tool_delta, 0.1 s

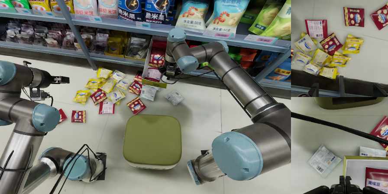R 124 734 519, 0 100 0, -98 0 20, 3. L -441 587 399, -3 87 48, -100 -2 -3, 88. Camera 1003, -2 89 46, 100 2 0

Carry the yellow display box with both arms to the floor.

R504498501500500500499
